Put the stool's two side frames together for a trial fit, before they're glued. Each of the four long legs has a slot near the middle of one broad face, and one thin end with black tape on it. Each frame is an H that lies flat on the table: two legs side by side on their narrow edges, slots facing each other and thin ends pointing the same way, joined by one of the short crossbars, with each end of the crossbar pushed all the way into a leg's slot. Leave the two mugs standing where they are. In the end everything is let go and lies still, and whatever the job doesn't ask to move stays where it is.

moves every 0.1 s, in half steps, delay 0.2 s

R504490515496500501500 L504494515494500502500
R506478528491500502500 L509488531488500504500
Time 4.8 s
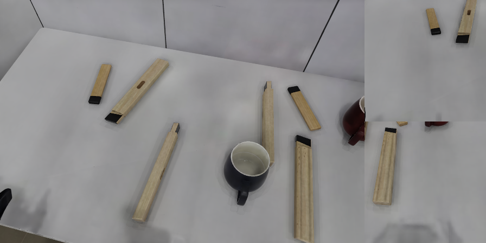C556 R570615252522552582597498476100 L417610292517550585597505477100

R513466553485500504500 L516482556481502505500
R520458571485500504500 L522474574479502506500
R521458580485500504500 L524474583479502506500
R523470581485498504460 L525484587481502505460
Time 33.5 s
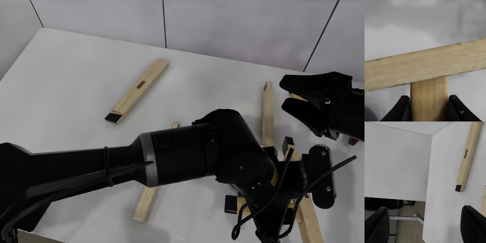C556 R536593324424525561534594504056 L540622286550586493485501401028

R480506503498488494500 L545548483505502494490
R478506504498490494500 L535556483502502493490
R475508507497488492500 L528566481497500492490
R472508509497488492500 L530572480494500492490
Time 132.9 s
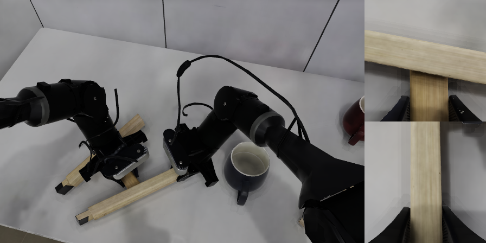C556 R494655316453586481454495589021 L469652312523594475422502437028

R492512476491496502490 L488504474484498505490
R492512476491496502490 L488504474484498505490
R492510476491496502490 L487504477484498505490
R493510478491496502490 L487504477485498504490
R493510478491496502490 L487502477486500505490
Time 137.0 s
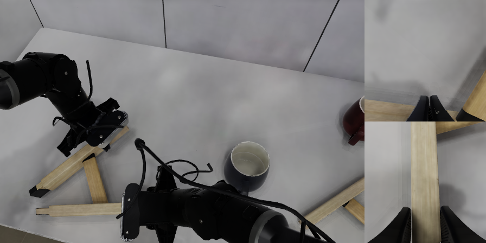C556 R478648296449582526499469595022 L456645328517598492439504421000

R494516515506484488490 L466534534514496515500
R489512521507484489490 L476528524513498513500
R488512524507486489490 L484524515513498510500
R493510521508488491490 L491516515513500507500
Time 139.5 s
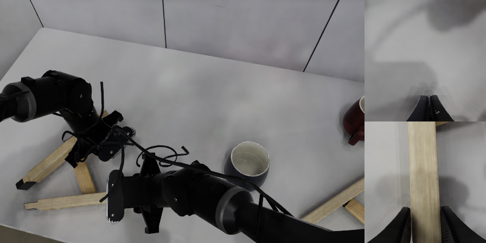C556 R472652304452584525492467594022 L455654327509600497440503420000

R506510498
R506510498 L500488500503500498500
R506508498 L500474500506500498500
R506508498 L495448496511498494500
R506508498 L489430496513496490500
R506508498 L465424484507484489500
R506508498 L444430473500474487500
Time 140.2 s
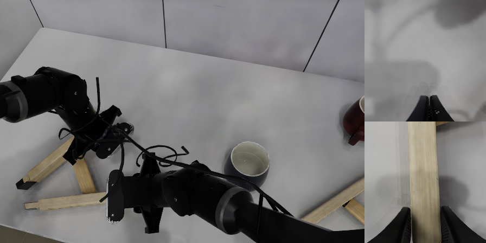C556 R472652304452584525492467594022 L455648328512599503441509420000

R506508498 L433442463492464483500
R506508498 L431454460490460480500
R506508498 L439472461490460480500
R506508498 L450484465491466482500
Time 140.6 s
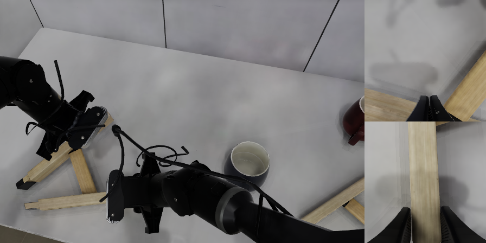C556 R472652304452584525492467594022 L446636327518598509456517412000

R506508498 L464494470492474486500
R506508498 L474504472493478488500
R506508498 L482510473491482489500
R506508498 L486512475493484491500
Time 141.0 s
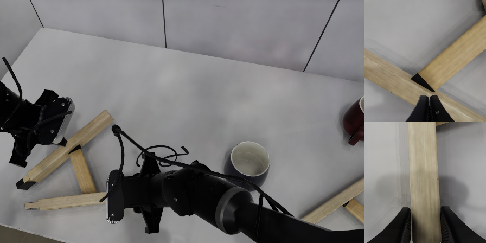C556 R472652304452584526492467594022 L436632323524596512477518404000

R506508498 L488510479493486491500
R506508498 L491510482495488491500
R506508498 L494510482495488491500
R506508498 L495512481494488492500
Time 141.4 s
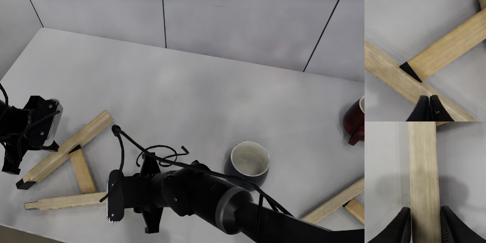C556 R472652304452584526492467594022 L432633321527595513488516402000

R506508498 L497512482495490494500
R506508498 L499510486496494495500
R506508498 L504506489496496495500
R506508498 L507504492
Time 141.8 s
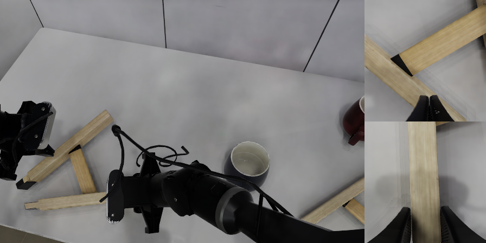C556 R472652304452584526492467594022 L431634319528595513493515401000

R506508498 L507504492
R506508498 L507504492
R506508498 L505504494
R506508498 L506504495
R506508498 L503502498
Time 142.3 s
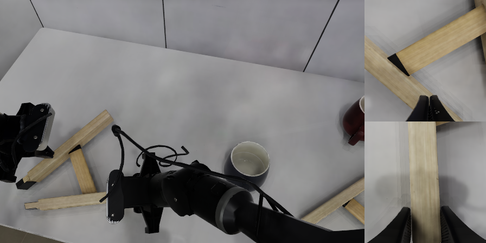C556 R472652304452584526492467594022 L431634318529595512494515401000

R506508498
R506508498
R506508498
R504508499495500496490 L501498514502506506500
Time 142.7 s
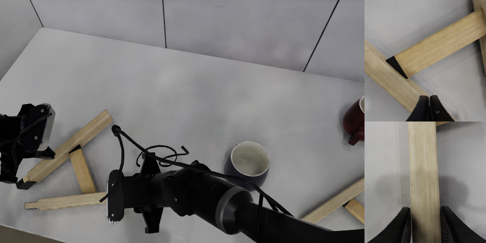C556 R472652304452584526492467594022 L431635318530595512495514401000

R504508499492498496490 L502496532501510512500
R503506500488498497490 L503494559503516518500
R503506500486498498490 L503494579504522522500
R503506500484498499490 L501494583504522522500
R503506500483498498490 L499500587506526521500
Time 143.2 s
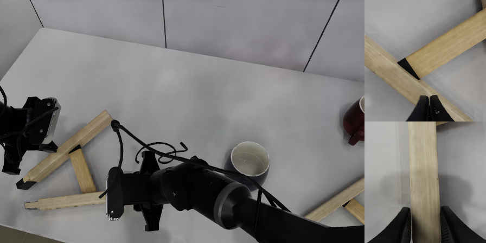C556 R472652304453585523491470595022 L432634323526596511489514402000

R502504499482498499490 L499506590508530519500
R502504499483500498490 L498508580507530515500
R500504500482498499490 L499520567504536515500
R500504500480498498490 L498530560501540514500
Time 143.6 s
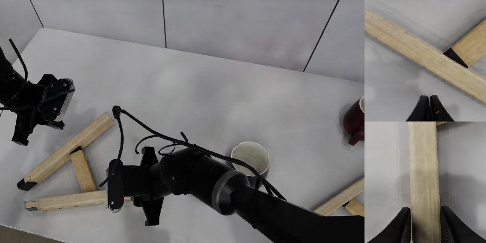C556 R472652305453587515490478597022 L432634337518598511476515404000

R499502498479498499490 L499546538495532514500
R497502500477498500490 L502556522490524510500
R497500500477496500490 L502568506486512508500
R496500498477496500490 L504574502483508508500
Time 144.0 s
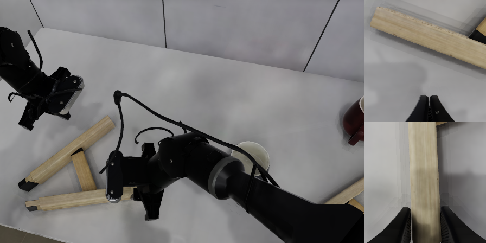C556 R472652306454589506489488599022 L432640344515599506459512410000

R496500498482498499490 L507564492486506505500
R496500498486498501490 L508554481489506506500
R496500498490498500490 L510534474494504505500
R494500499494498502490 L515520471495504504500
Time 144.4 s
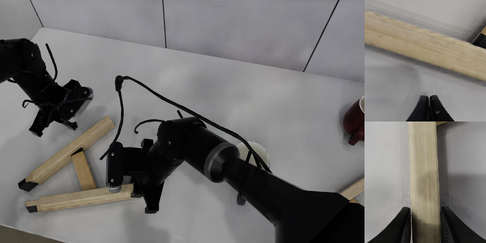C556 R472652306456589496487498599022 L433650344513599498456503410000

R492500503496494501490 L513510475
R492500509497490502490 L510502480
R491500515497486502490 L507498487
R489500519500484503490 L508498484
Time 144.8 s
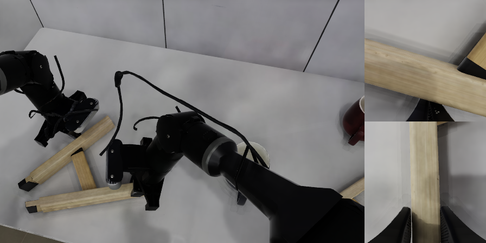C556 R472652307457590491483502599022 L435654339512599495456501410000

R486500521501490504490 L510500480
R486500524504496505490 L510500477
R486500521505502506490 L508502478
R484500525506506508490 L510502477
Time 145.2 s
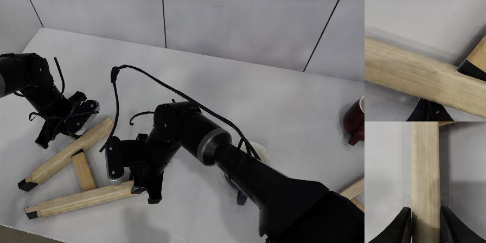C556 R471652308458590486474503597021 L436653339512599497456503410000

R483500531509510508490 L510502474496504501500
R481500535509512508490 L511504471494504502500
R481500535509512508490 L509504473494504502500
R481500538509514508490 L509504473492504503500
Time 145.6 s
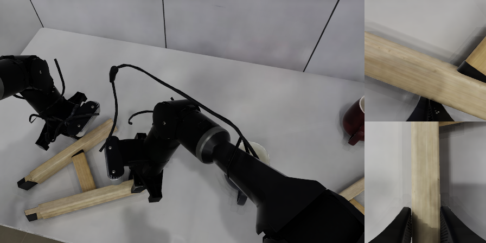C556 R471652308458590485472503596021 L436653338512599499456504410000

R482500539510516510490 L510506470491506502500
R481500538510516510490 L510506470491506502500
R483500536510516510490 L507506469490506503500
R483500536510516510490 L507508469490506503500
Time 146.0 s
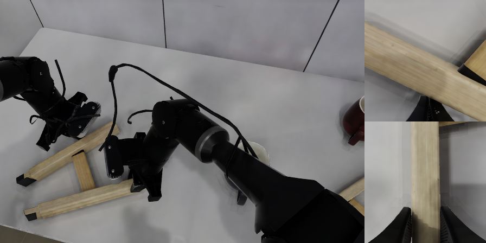C556 R471652309458590485471503596021 L437652338512599501457506410000

R483500536510516510490 L507508469490504503500
R483500536510516510490 L505508471490504503500
R483500536510516510490 L506508472488504501500
R484500538510516510490 L505508474488504501500
R483500536509516508490 L505506474488504501500
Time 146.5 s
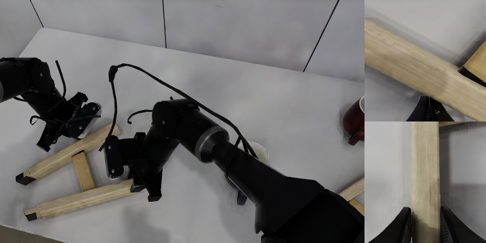C556 R471652309458590485471503596021 L437652338511599501456506410000

R483500536509516508490 L503506475490504500500
R482500539510518510490 L505508474488504501500
R482500539510518510490 L504508472488504501500
R480498543513520510490 L505508468487504500500
R480498546513522510490 L506508462486504498500
R478498547514524512490 L508510458483504498500
R478498550515528513490 L510510454482504496500
R479498552517528512490 L511508456482504496500
R478498553515528513490 L511508456482504496500
R478496553514528512490 L510508454480502498500
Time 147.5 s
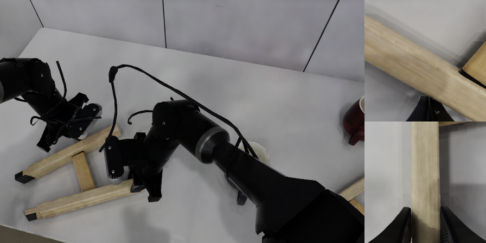C556 R471652309458590486472501596021 L437652337511599501455506411000

R478496553514528512490 L510508454480502498500
R478496553514528512490 L508508455480502498500
R478496553513528513490 L510508454480502498500
R478496553513528513490 L510508454480502498500
R478498553513528513490 L508508455480502498500
R478496553514528512490 L508508455480502498500
R478496553514528512490 L510508454480502498500
R480496549511526511490 L509508460483502498500
R480496543510524510490 L506508465483502498500
R486496534507518509490 L503506475484502499500
R488496524505514506490 L501504484487502500500
R493496513504510505490 L497506490487502500500
R496496505501506504490 L494506499488502501500
